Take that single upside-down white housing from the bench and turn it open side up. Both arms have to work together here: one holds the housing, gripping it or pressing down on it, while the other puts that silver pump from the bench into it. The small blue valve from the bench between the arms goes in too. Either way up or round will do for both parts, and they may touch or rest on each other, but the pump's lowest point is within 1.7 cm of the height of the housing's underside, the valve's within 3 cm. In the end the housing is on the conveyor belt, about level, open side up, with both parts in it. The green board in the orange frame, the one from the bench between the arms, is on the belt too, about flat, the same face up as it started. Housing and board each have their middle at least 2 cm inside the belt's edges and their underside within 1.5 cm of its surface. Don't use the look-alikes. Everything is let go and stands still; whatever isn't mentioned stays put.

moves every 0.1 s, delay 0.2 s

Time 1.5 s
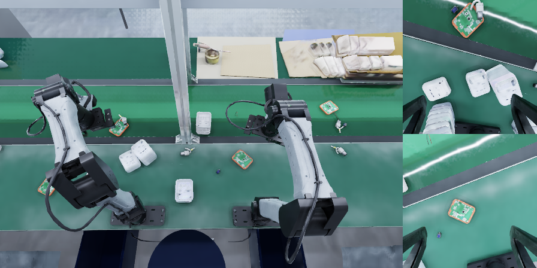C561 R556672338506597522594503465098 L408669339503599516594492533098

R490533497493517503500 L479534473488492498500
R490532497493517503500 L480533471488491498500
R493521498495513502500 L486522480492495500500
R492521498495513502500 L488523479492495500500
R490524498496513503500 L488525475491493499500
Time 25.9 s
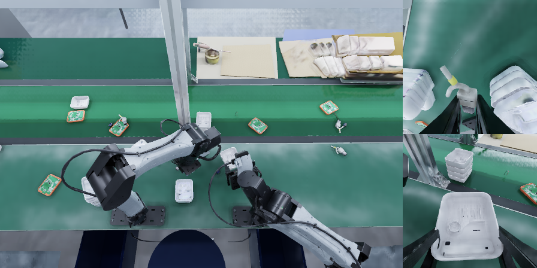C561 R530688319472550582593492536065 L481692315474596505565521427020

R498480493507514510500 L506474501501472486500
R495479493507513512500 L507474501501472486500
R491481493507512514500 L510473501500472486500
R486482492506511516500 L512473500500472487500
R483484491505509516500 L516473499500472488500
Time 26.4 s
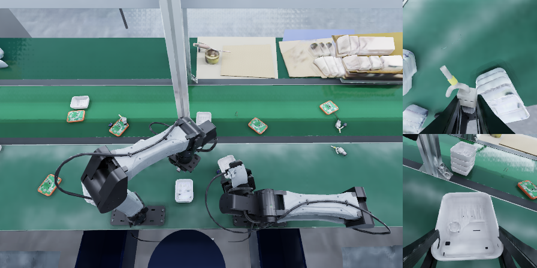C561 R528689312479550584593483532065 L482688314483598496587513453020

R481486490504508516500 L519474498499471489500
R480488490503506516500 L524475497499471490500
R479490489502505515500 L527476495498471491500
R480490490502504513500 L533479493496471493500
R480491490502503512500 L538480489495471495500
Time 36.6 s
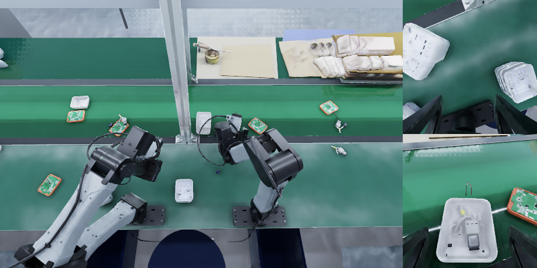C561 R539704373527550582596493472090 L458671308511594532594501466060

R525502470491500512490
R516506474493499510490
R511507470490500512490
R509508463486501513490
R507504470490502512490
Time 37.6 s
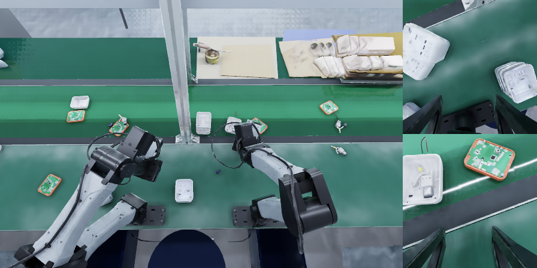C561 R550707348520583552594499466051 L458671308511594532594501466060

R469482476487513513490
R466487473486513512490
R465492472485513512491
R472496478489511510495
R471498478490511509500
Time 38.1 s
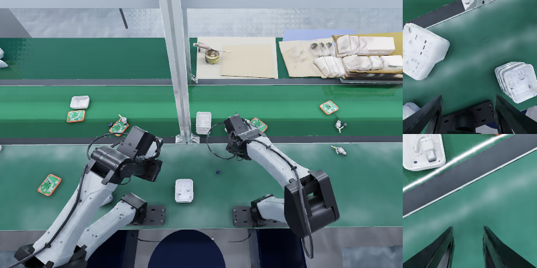C561 R540701336515595527590499456032 L458671308511594532594501466060

R468499474488509508500
R467501472487509508500
R469505474488509507500
R473508477489508506500
R477509479490507505500
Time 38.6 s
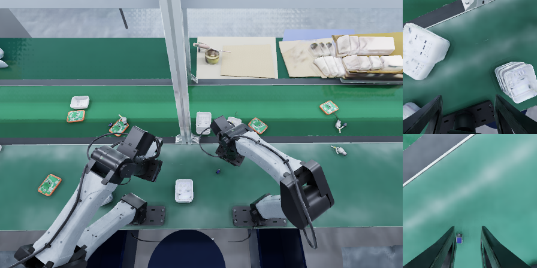C561 R528701326508599510586498448031 L458671308511594532594501466060

R482508481492506505500
R485505484494505504500
R491507487495504502500
R495510490496503500500
R498511492498502500500
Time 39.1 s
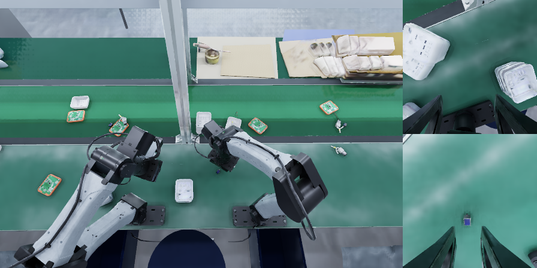C561 R521704321502600499583498444031 L458671308511594532594501466060

R500512492
R502513490497501498500
R503514488496501498500
R503513489497501498500
R504510489497501498500
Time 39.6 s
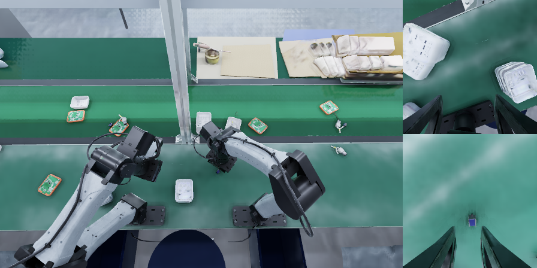C561 R520707321501600499582499443031 L458671308511594532594501466060

R504507489497501498500
R504507490498500498500
R504506490498500497500
R504506490498500497500
R504504493
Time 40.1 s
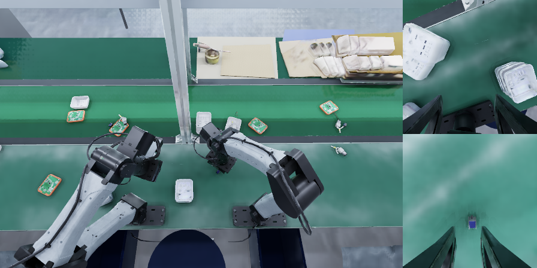C561 R520709320501600498582498443031 L458671308511594532594501466060

R504503495
R503501498
hold
hold
hold
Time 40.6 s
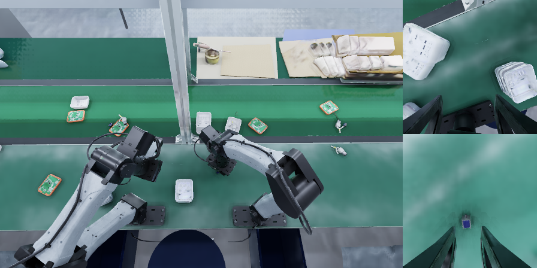C561 R520710318502600497582497442031 L458671308511594532594501466060

R500505501
R499511501500498500500
R500517501500497500500
R500519501500496499500
R500512500500496499500
R500506500500497499500
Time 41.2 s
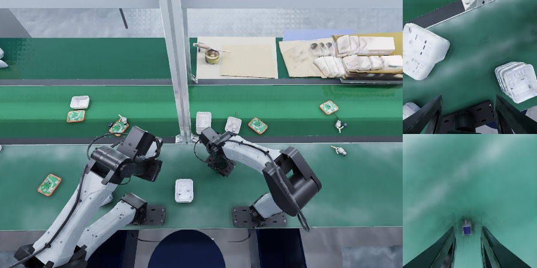C561 R520714319502600497582497443031 L458671308511594532594501466060

R500502501500497500495
R500502502500498500495
R499502502500498500490
R500501502500498500490
R500500502500498501490
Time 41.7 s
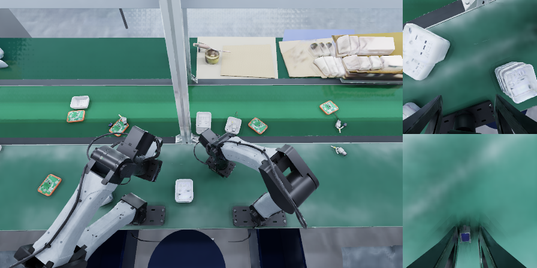C561 R520715318503600496583495444022 L458671308511594532594501466060

R499500502501499501491
R499500501501500501493
hold
hold
hold
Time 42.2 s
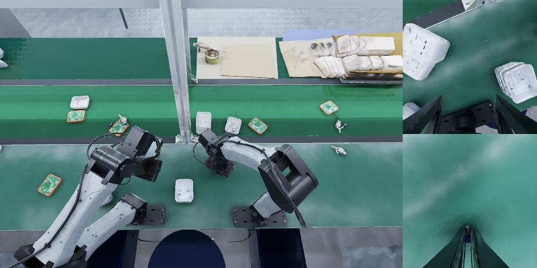C561 R520716318503600497584496446010 L458671308511594532594501466060

hold
R499490501500500500495
R498480503500500500495
R501466518502498500495
R500454536505496502505
R503460549508494503500
R508472550508492501500
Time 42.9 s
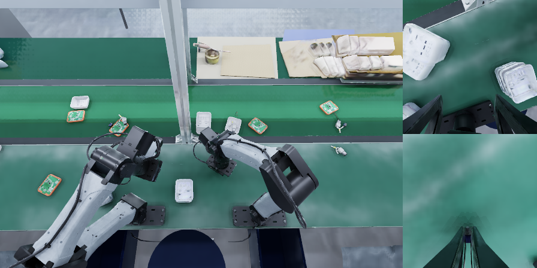C561 R522709321505600494584493446010 L458671308511594532594501466060

R513483546505490499500
R511490533502491498500
R511491533503491498500
R512490537503491498500
R515490545504491498500
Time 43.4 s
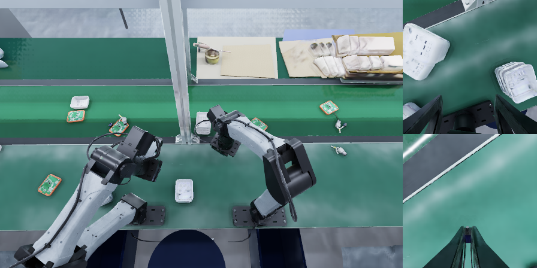C561 R525703336503600501588498452010 L458671308511594532594501467060

R512492535503492498500
R512492534503491498500
R512491537503491498500
R515490545504491498500
R512492534503493498500
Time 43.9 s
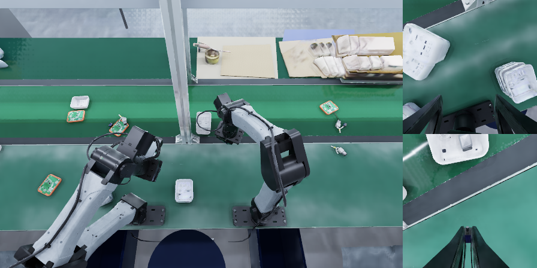C561 R530702351504600505591498459010 L458671308511594532594501467060

R513493533503492498500
R514492537503492498500
R517492544503491498500
R513493534503493498500
R511498530502493498500
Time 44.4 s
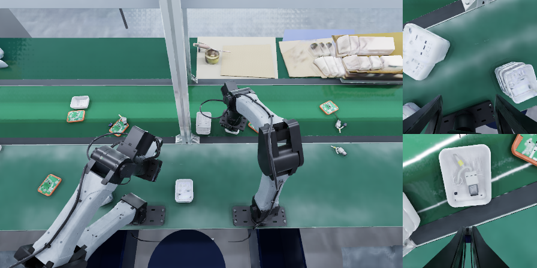C561 R536700365505599509594499466010 L458671308511594532594501467060

R509501528502493498500
R510503529502494498500
R510503526502495498500
R508501524503496499500
R505498519503497499500
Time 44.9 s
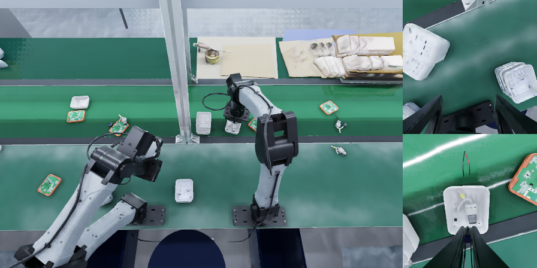C561 R540703374506599510596497473010 L458671308511594532594501467060

R504500514503498500500
R502502511
R502505509
R503509505
R503512503
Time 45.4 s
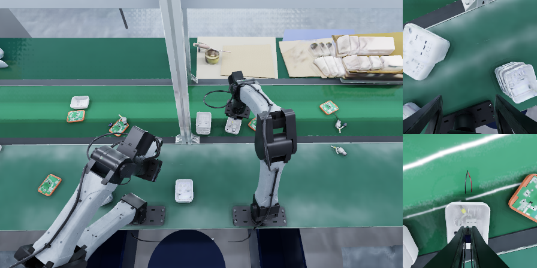C561 R540703379506599515597498475010 L458671308511594532594501467060

R503513501
R503512499
R503509499
R503507499
R503506500
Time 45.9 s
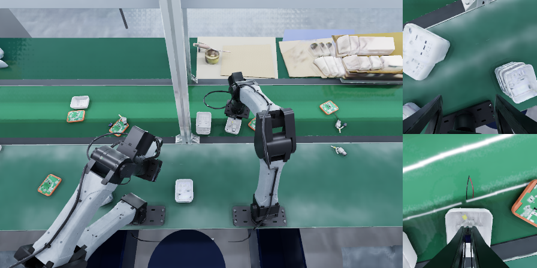C561 R541706380506599516597498475010 L458671308511594532594501467060

R503506499
R502506499
R502504500
R501502500
hold
hold
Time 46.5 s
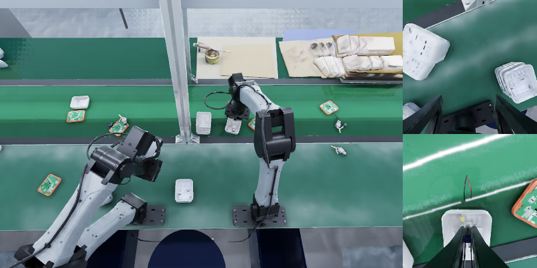C561 R541707380506599514597498475010 L458671308511594532594501467060

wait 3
R499498501
R499498501
R499498501
R499498501
R503503499
R507508497500502500500
R506515497
R505522494
R502519494
R502515492
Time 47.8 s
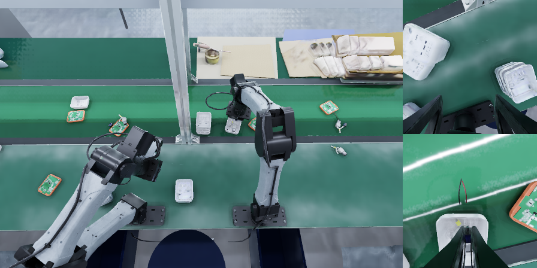C561 R543709381506599516597498474010 L458671308511594532594501467060

R501510493498500500514
R501507495499500500508
R501507495
R501506495
R501505496
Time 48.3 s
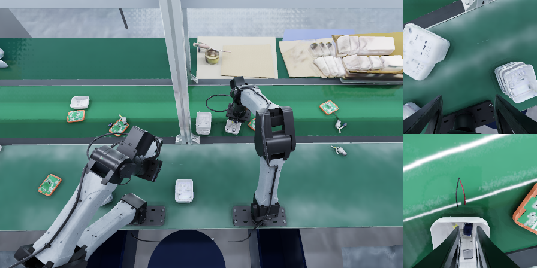C561 R543712380506599514597498474018 L458671308511594532594501467060

R500502498
hold
R500492501
R500484502
R498468501502500499500
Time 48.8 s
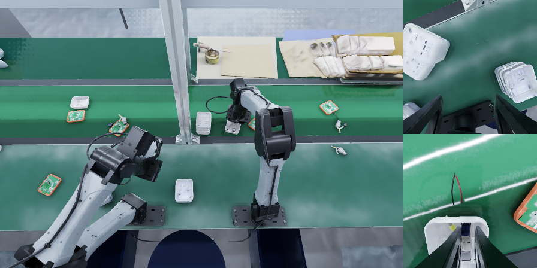C561 R543713379506599513596497474018 L458671308511594532594501467060

R496453504506500499500
R494442501513500499540
R493434496518500498540
R493442490517500497522
R493459486513501496500
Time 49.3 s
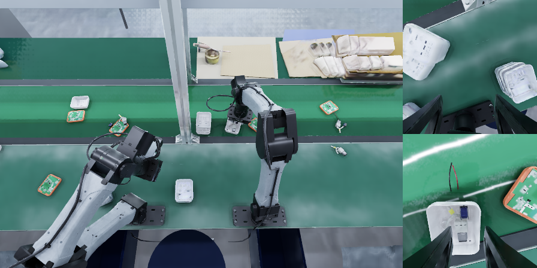C561 R544702375507599515597497474057 L458671308511594532594501467060

R496479491507502497500
R499488495504502498500
R499489499504502498500
R499489500504502499500
R498488501504501499500
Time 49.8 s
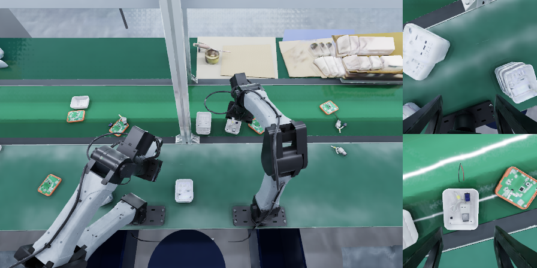C561 R542695372509597523597497474060 L458671308511594532594501467060

R498488501504501499500
R498489501504501499500
R499491501503501500500
R500496500
hold
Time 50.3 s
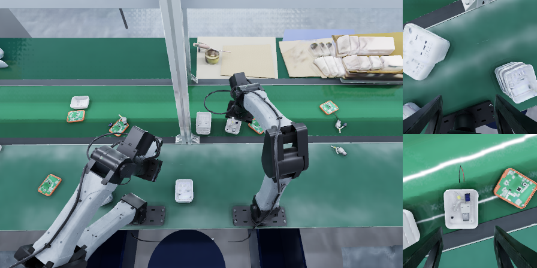C561 R542692372510596526596497473060 L458671308511594532594501467060

hold
hold
hold
hold
hold
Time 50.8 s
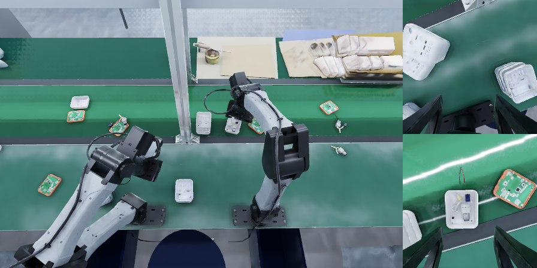C561 R542692372510596527596497473060 L458671308511594532594501467060

hold
hold
hold
hold
hold
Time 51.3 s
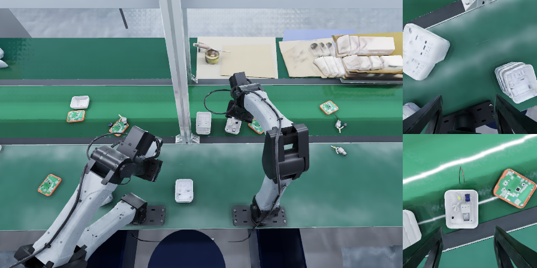C561 R542692372510596527596497473060 L458671308511594532594501467060

hold
hold
hold
hold
hold
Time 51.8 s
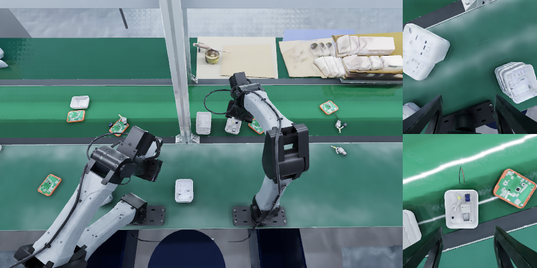C561 R542692372510596527596497473060 L458671308511594532594501467060

done
